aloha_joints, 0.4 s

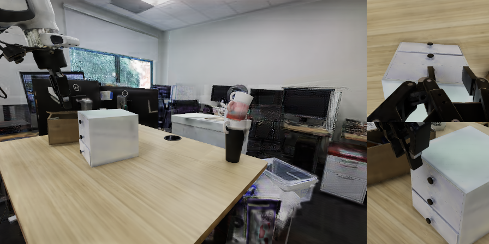R joints 0 -38 9 -152 1 125 20, 389 55 194, 18 -5 -98, 19 98 -2, 41. Camera 145 -593 277, 80 57 -21, 59 -81 5
[0.008, -0.664, 0.159, -2.656, 0.017, 2.188, 0.343, 0.47]

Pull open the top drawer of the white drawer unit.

[-0.015, -0.738, 0.159, -2.807, 0.008, 2.353, 0.367, 0.40]
